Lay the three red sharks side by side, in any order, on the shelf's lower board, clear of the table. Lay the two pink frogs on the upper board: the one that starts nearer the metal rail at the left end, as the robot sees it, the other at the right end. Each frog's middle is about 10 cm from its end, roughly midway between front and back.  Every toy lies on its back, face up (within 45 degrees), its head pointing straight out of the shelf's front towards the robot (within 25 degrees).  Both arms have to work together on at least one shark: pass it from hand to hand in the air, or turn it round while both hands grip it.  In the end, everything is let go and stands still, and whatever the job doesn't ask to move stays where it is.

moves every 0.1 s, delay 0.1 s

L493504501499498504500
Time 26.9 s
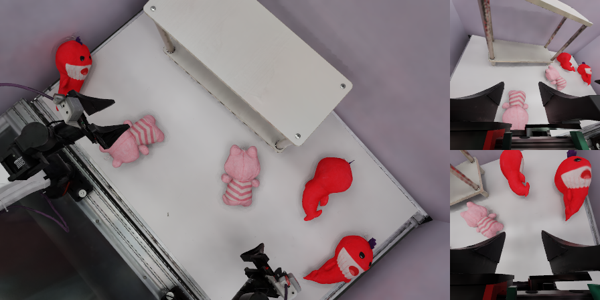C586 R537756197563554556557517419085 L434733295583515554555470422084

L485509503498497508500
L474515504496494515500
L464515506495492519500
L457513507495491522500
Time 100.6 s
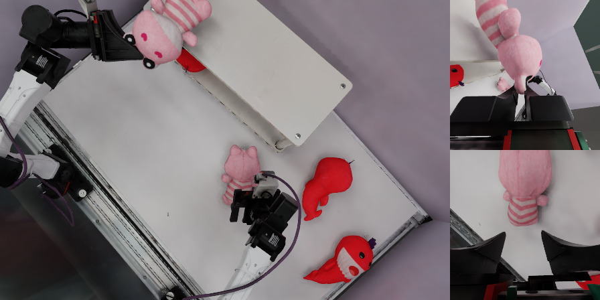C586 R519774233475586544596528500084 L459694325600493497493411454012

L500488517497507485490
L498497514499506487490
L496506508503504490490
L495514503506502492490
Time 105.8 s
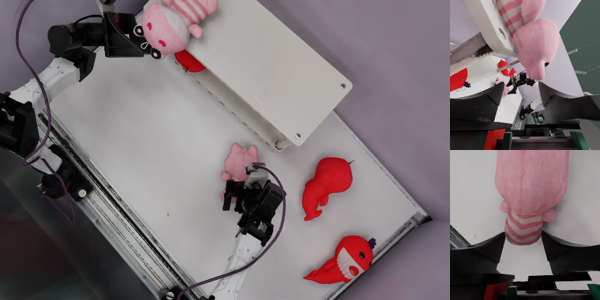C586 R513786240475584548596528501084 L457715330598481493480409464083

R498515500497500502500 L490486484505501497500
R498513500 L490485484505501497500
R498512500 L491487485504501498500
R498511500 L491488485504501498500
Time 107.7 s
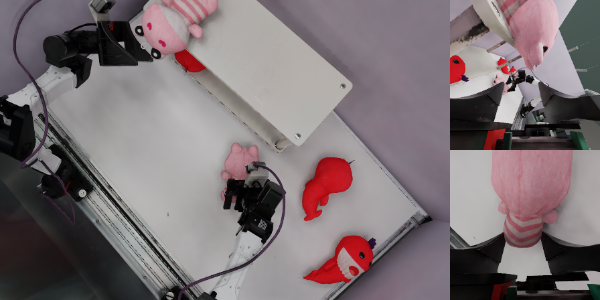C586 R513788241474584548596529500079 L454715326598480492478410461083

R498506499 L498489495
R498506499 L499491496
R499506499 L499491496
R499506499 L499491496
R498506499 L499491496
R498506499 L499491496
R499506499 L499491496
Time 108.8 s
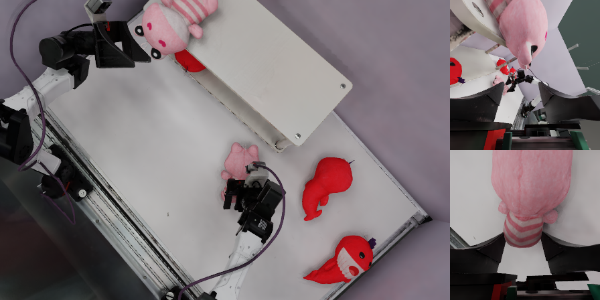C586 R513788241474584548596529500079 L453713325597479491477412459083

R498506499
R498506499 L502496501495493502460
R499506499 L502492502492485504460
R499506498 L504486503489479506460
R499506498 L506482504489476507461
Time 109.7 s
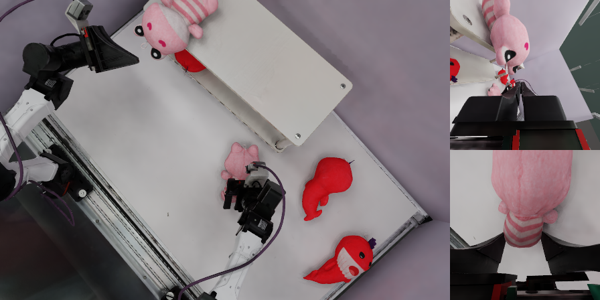C586 R513788241474584548596529500079 L453702323596486524494406468004

R498506498 L508497514493491506500
R499506498 L507495509497495504500
R499506498 L513496512499498503500
R498506498 L521495516
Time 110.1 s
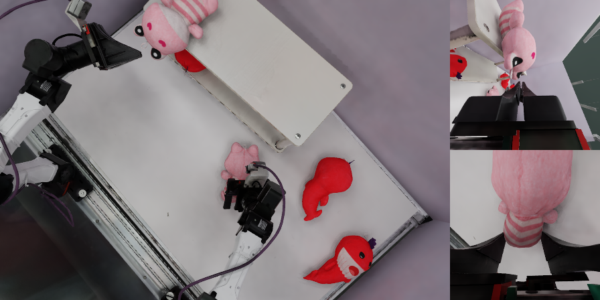C586 R513788241474584548596529500079 L454702326594492532501403475004

R498506498 L526494521
R498506498 L528500524
R499506498 L527502523
R498506498 L526500522
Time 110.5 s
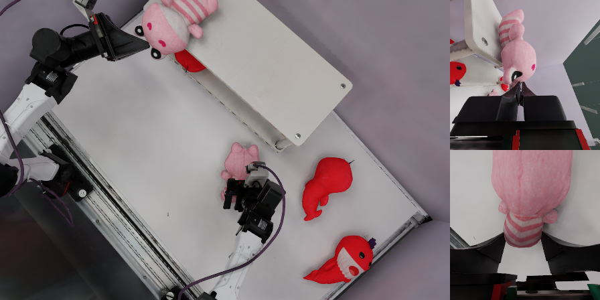C586 R513788241474584548596529500079 L460701333594493533501403475004

R499506498 L525497519
R498506498 L522497517
R498506498 L520498514
R498506498 L515499510
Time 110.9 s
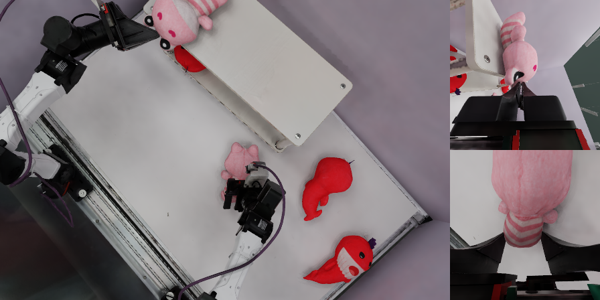C586 R513788241474584548596529500079 L465700338594493533501403475004

R499506498 L514499508
R499506498 L514500507
R499506498 L515500508
R498506498 L516500508
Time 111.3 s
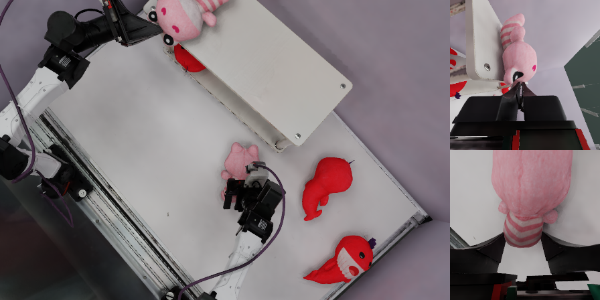C586 R513788241474584548596529500079 L467700340594493533501403475004

R499506498 L516501508
R499506498 L515501507
R499506498 L512501505
R498506498 L510501503
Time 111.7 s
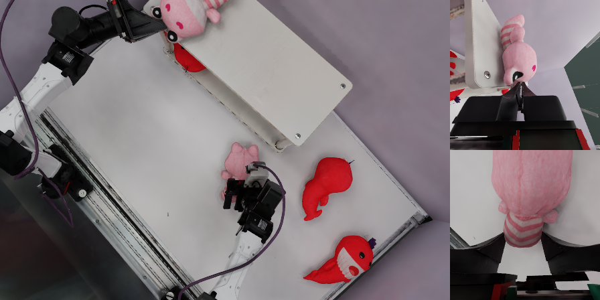C586 R513788241474584548596529500079 L469700342594493533501403475004

R498506498 L509501501
R499506498 L509500501
R499506498 L509500501
R498506498 L509500501
R498506498 L509500501
R499506498 L509500501
R499506498 L508501501
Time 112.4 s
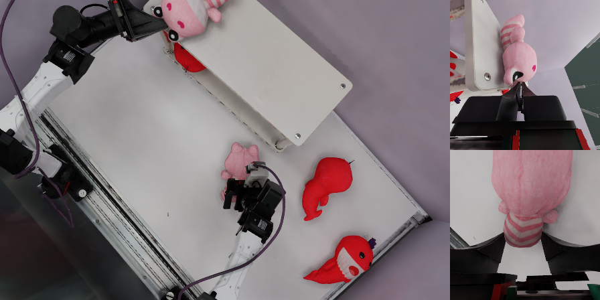C586 R513788241474584548596529500079 L470699343594493532501403474004

R498506498 L505502500
R499506498 L502501501
R499506498
R498506498
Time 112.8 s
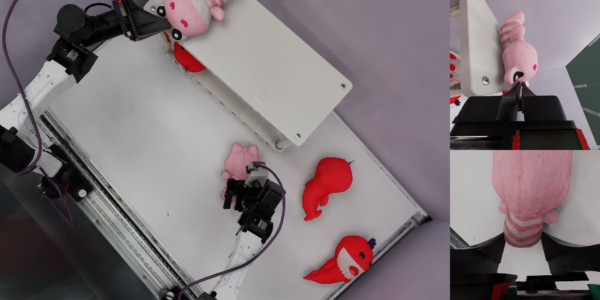C586 R513788241474584548596529500079 L471700343595493532502404473004

R498506498
R498506498
R499506498
R499498498 L495499495
R499491498 L490498490
R499484499 L486497486
R499479499 L483497482
R499475499 L483495480
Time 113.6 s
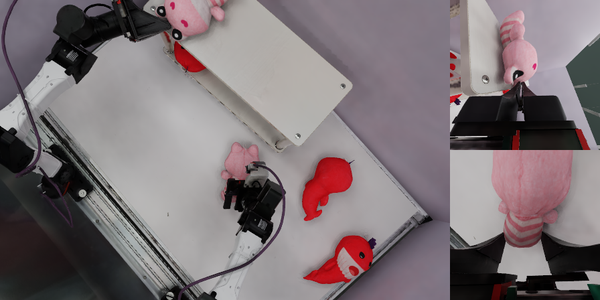C586 R513788241474584547596529500079 L470700341595494532502404474004

R500476499 L487494483
R502474500 L488497486
R503473502 L489501488
R504471504 L488504488
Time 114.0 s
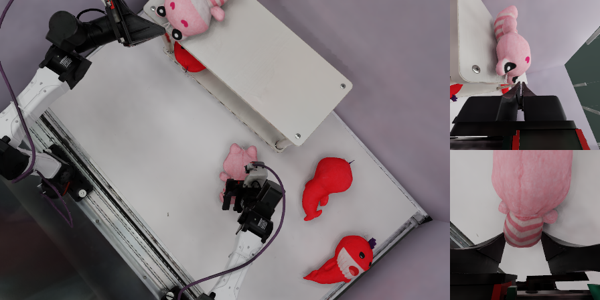C586 R512786239473585544595531499079 L468698338595492532501404472004

R504470504 L487502488
R504469504 L486500487
R503470503 L486499488
R503471503503500498490 L488500490
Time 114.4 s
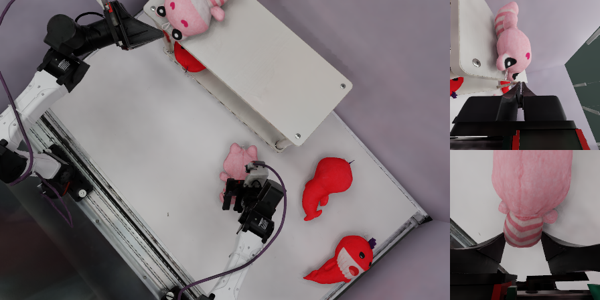C586 R512784240473586544595531499079 L467698336595493532502404473004

R503473503503500498490 L489501493
R503475503503500498490 L491503495
R504475504504500498490 L491504495
R504475505504500498490 L491504496
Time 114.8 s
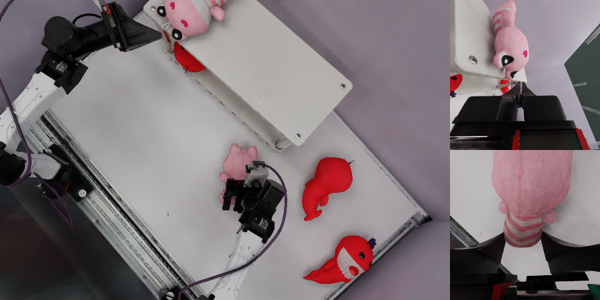C586 R512783239472586543595531499079 L466697335595492532501404472004

R504475505504500498490 L491504496
R504475505504500498490 L491504496
R504476505504500498490 L491504495
R504476504504500498490 L491504496
R504476504504500498490 L492502496
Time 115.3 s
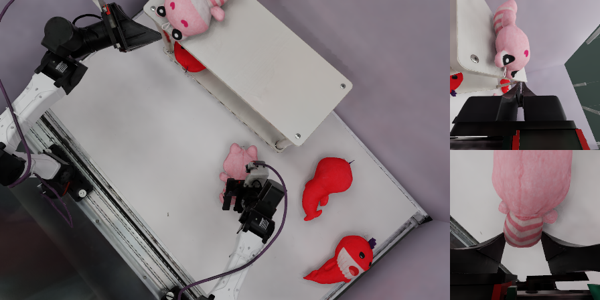C586 R512783239472586543595531499079 L466698335595493532502404473004

R504478504504500498490 L493500497
R503481503503500498490 L494500496
R503481503503500498490 L494500496
R503481503504500498490 L494500497
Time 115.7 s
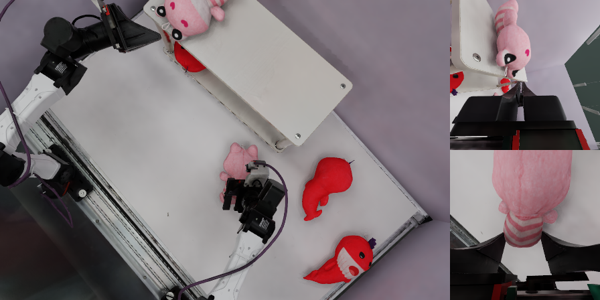C586 R512782240472586543595531499079 L466698335595493532502404473004

R503482503504500498490 L494500496
R503482503504500498490 L494500496
R503482503504500498490 L494500497
R503482503504500498490 L494500497
R503482503504500498490 L494500497
R503482503504500498490 L494500497
R503483502503500498490 L494500497
R502486502 L494500496
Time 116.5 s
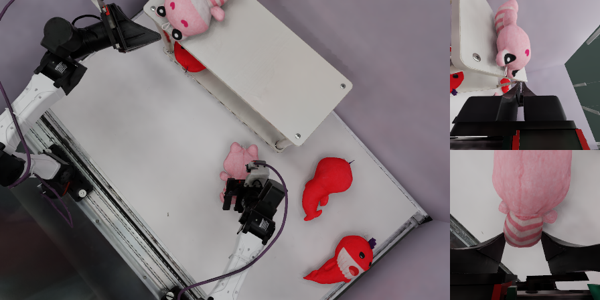C586 R513779240474585545595530499079 L466698335595493532502404473004

R502493501 L494500497
L495499497
R500502498 L496500497
R500502499 L496500498
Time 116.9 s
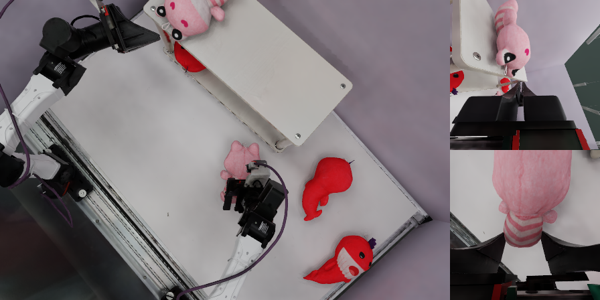C586 R513777241474585546596529500079 L465698335595493532502404473004

R500502499 L496500498
L496500498
R498501504502500498490 L495503496496500501500
R495500508504501496490 L493506495491501502500
R490499514508501493490 L492511492485502505540
R486499519510502490490 L491515490479502506540
R484501523513503488490 L491519488474503508540
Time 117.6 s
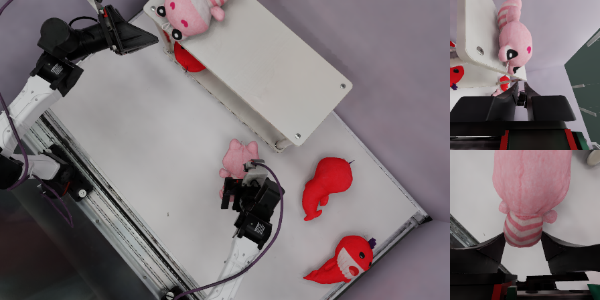C586 R510775243478584550597525502079 L463700333595499531505402481042

R486501528515504486490 L491520487472503509517
R488502531516505485490 L491520486471503509513
R490500533518506484490 L491518486471503509505
R491499535519507484490 L490513486471503508500
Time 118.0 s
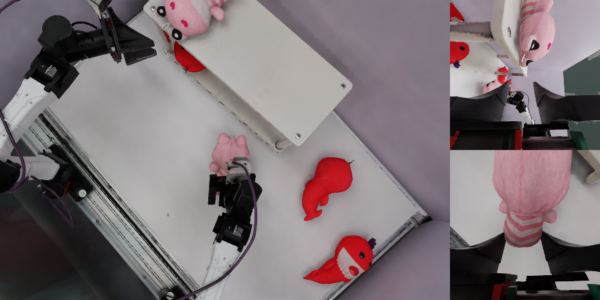C586 R503775249488579560599512504079 L461708330595516528514401507059

R491498534520507484490 L489510485472503507500
R492496535520508484490 L489509484472503507500
R493494535521508484490 L490511483471503507500
R493492535522508484490 L490511482471504507500
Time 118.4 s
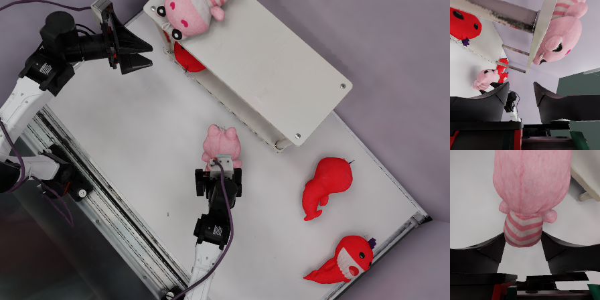C586 R496776256499571571600499503079 L458713327593530521522408532059

R493491534522508484490 L491512482470504507500
R493490533523508484490 L491514483470504508500
R492489533523508484490 L492517484469504508500
R492492531523509484490 L492520485468503509500
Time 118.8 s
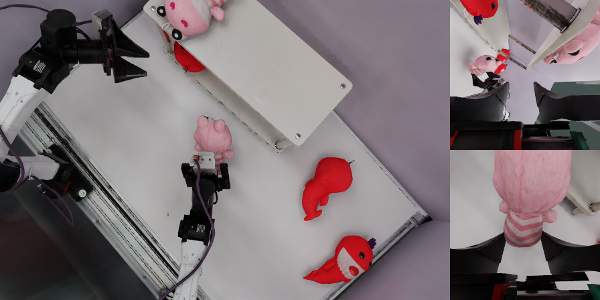C586 R490773264509557582599485499079 L455716322591540510530419551059

R492496530522509485490 L492521484467503509500
R492502528520509485490 L492520483467503509500
R492505526519509484490 L492518483467503508500
R492503524519509484490 L491517482467503507500
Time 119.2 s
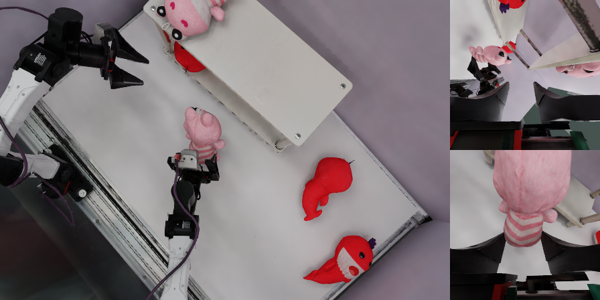C586 R484771273518539590596474492079 L452722319587550497537439570059

R491500523520509483490 L491516482466503507500
R491499522521510484490 L491515482466503507500
R492497520520510484490 L492513482467502507500
R498496515517509488490 L494508485474502505500
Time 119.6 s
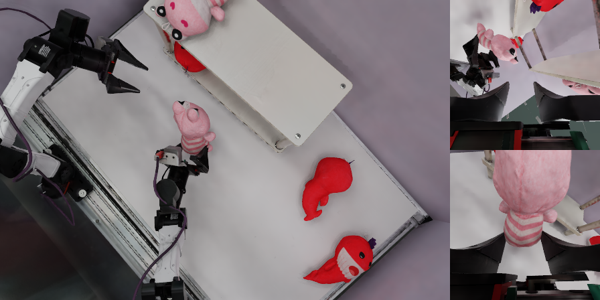C586 R477772279525523594592463484078 L450728315582554482542463583059

R499490514517508490490 L495506486477502504500
R500484515517508491490 L496503488480502503500
R499484515517507492490 L496503490480502502500
R496491512514506493490 L497503491481501502500
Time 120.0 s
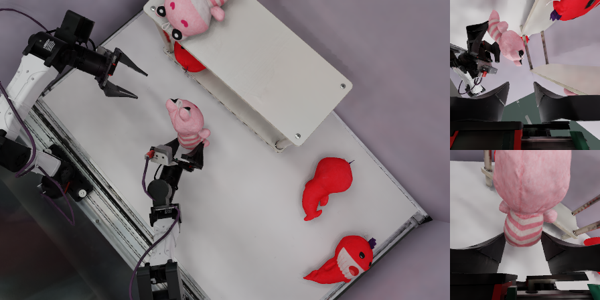C586 R475770283530510595587458476078 L448731312579555473545479587059

R497497508511506493490 L497502492482501501500
R498498506510506494490 L498501492484501501500
R498498506510506494490 L498500492484501501500
R497499506510505495490 L498500493484501501500
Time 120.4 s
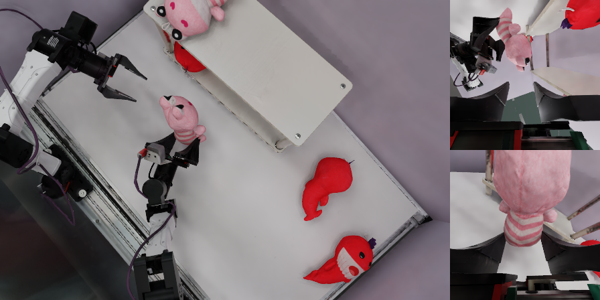C586 R473769286533501595584455471078 L447733310577554467546489588059

R499501504508504496490 L499499495486500500500
R501502501506504497490 L499497496488500499500
R503503499504504498490 L500495498491500499500
R503503499504503499490 L501495498491500499500
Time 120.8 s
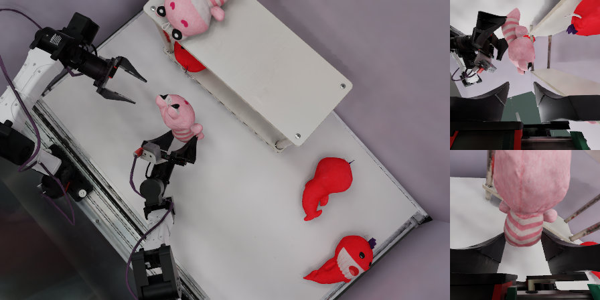C586 R472768287534496594583453468078 L446734309576554463547495588059

R502505500503503499490 L501495499492499499500
R502506500503503499490 L501496499492499499500
R502507500503502499490 L501496499492499498500
R501508499503502500490 L501496499492499498500
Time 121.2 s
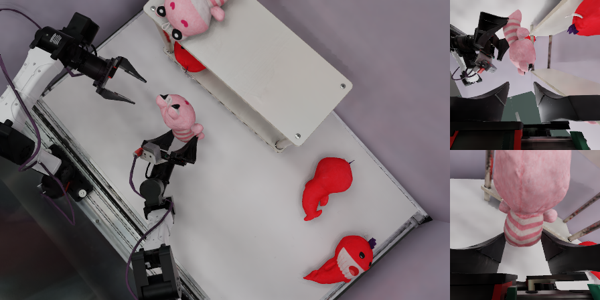C586 R472767287534495594582453467078 L446734309576554463547495588059

R501509499502502500490 L501496499492499498500
R501510499 L501496499493499499500
R501510499 L501497499493499499500
R501510499 L501497499493499499500
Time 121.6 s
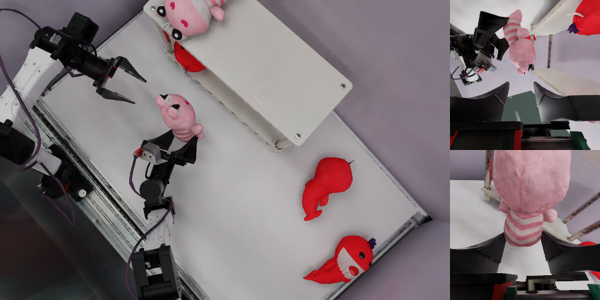C586 R472766287534495594582454467078 L446733309576553463546495588059

R501510499 L501498499493500499500
R501510499 L501498499493500499500
R501510499 L501498500494499500500
R501509499 L501498500495499500500
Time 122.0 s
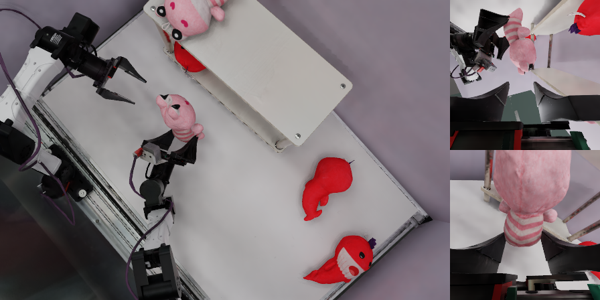C586 R473768287535494594582454466078 L446734308576552462547497588059

R501505499 L501497500495499499500
L501497500495499499500
R501495500 L501497500496499499500
R500496500 L501497500496499499500
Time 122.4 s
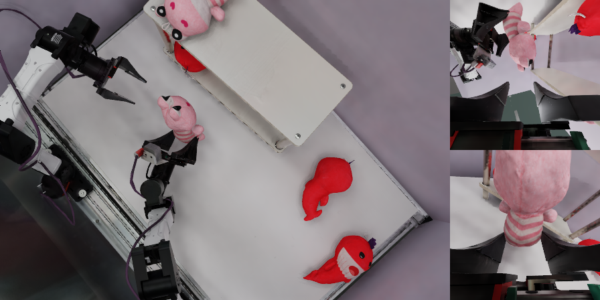C586 R473770287536494593582454465078 L447734308576552462547497588059

R500497500 L501497500495499499500
R500498501 L501497500496499499500
L501497500496499499500
L501497500496500499500
L501497500495499499500
L501497500495499500500
L501497500495499500500
R500500500 L514504499493501501500
R500501500 L526509499491503503500
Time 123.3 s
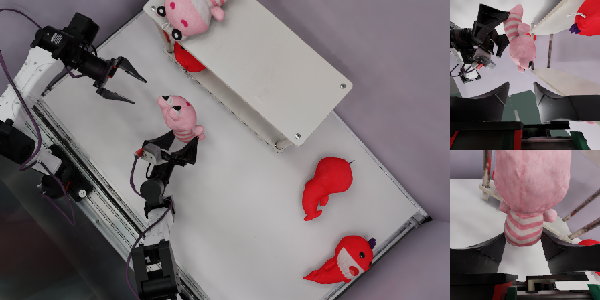C586 R473769287536493593582454465078 L447734308576552462546497589059

L527510499491503503500
L529511494493503502500
L525510490495501501500
L523509489497500500500
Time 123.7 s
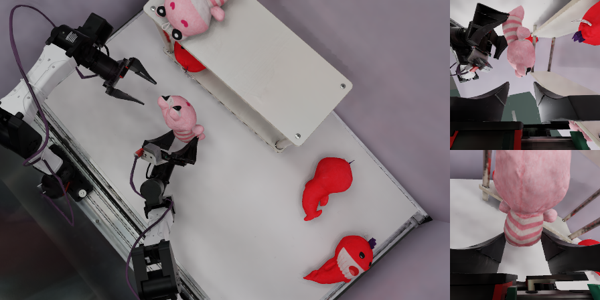C586 R473769287536493593582454465078 L453737308574552457549502587059

L518509490496499500500
L515506490497499500500
L513502492
L512501491
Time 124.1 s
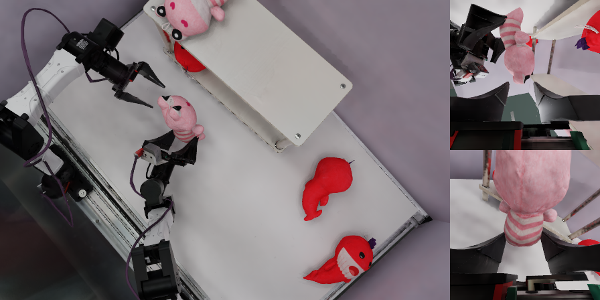C586 R473769287536493593582454465078 L458741307574552457548505588059

L511500489
L510501489
L508499490
L508499490
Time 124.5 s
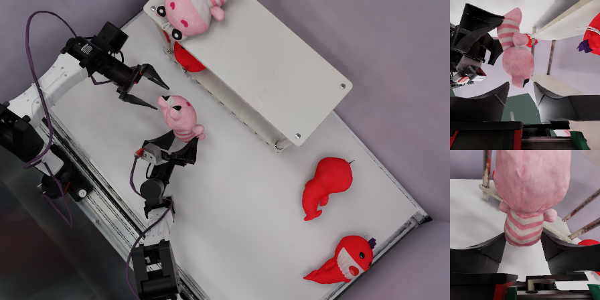C586 R473769287536493593582454465077 L460743306574552457548504588059

L508499490
L506499490
L504499491
L503498492
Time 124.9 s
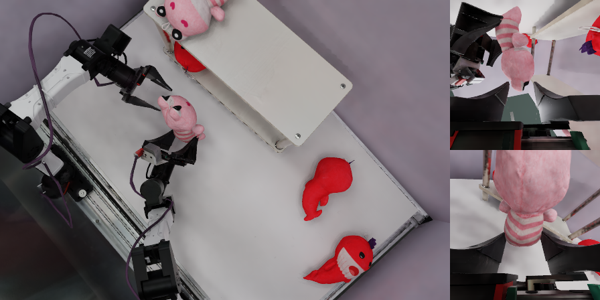C586 R473769287536493593582454465077 L462743305574551457548504588059

L502497492
L502497492
L501497492
L501497491
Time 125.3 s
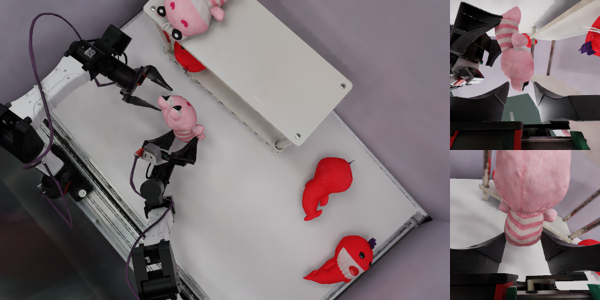C586 R473769287536493593582454465077 L462743305575551457547504588059

L501497491
L501497491
L501497491
L501497491
L501497493
L501498496
hold
